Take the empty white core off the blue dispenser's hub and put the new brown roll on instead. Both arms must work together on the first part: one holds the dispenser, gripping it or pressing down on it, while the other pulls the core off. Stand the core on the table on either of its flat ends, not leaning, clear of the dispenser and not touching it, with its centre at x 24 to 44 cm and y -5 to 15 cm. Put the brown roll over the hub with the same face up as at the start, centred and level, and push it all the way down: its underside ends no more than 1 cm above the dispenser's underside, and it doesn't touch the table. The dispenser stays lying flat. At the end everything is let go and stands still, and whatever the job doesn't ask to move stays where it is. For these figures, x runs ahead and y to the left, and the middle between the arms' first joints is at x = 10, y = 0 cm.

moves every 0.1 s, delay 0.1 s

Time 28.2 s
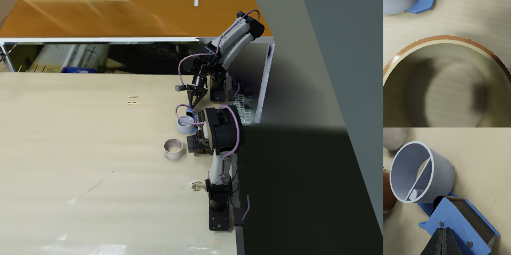C546 R499757529474574438462552577000 L510768485491585552599500516089

R501507507504502499500 L498494507
R501507507504502499500 L499496506
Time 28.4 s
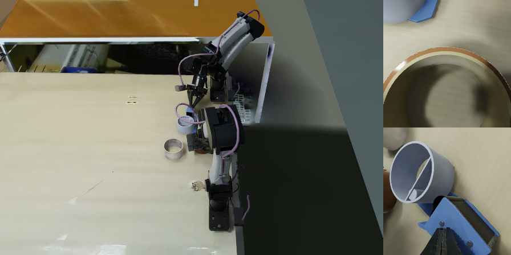C546 R499757529474574438462552577000 L510767486491585552599500516089

R501507507504502499500 L498496505
R501507507504502499500 L498496505
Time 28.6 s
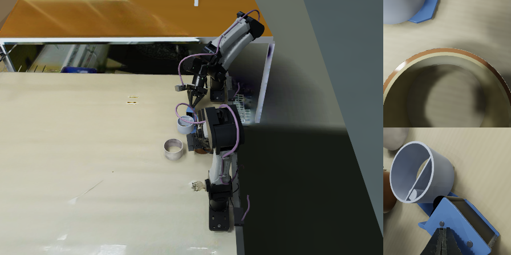C546 R499757529474574438462552577000 L510767486491585552599500516089

R501507507504502499500 L498496504
R501507507504502499500 L499498502
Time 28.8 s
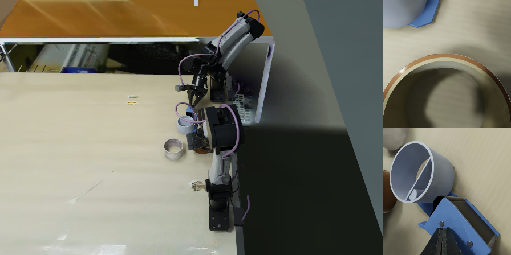C546 R499757529474574438462552577000 L510766487491584553599500516089

R501507507504502499500
R501507507504502499500
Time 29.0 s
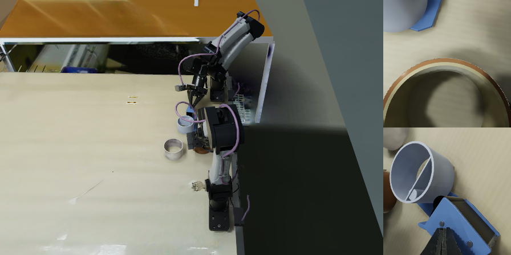C546 R499757529474574438462552577000 L510766487491584554599500516089

R501507507504502499500
R501507507504502499500
R501507507504502499500
R501507507504502499500
R501507507504502499500
R501507507504502499500
R501507507504502499500
R501507507504502499500
R501507507504502499500 L500501499500500500460
R501507507504502499500 L500501499500500500460
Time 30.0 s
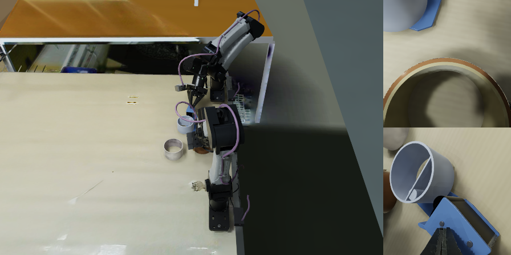C546 R499757529474574438462552577000 L510766487491584553599500516086

R501507507504502499500 L500501499500500500460
R501507507504502499500 L500501499500500500460
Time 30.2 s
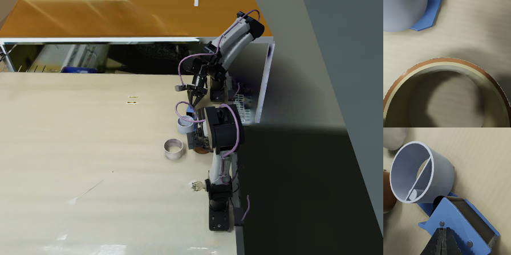C546 R499757529474574438462552577000 L510766487491584553599500516086

R501507507504502499500 L500501499500500500460
R501507507504502499500 L500493499
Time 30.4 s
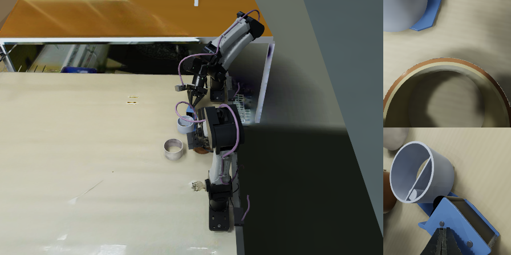C546 R499757529474574438462552577000 L510766487491584553599500516086

R501507507504502499500 L500484499
R501507507504502499500 L500466499
R501507507504502499500 L500449501
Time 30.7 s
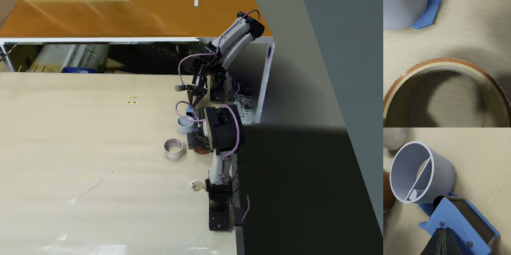C546 R499757529474574438462552577000 L510764486491585552599500516086

R501507507504502499500 L494440509504500500490
R501507507504502499500 L490443511503500500490
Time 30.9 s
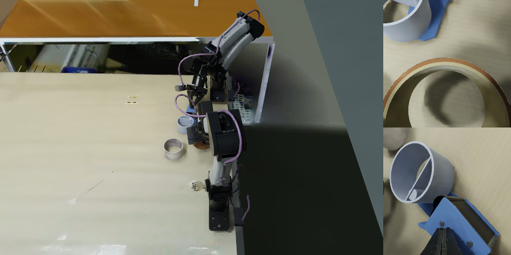C546 R499757529474574438462552577000 L510753489491582556599500516086

R501507507504502499500 L479465522504501500490
R501507507504502499500 L469482532506502501490
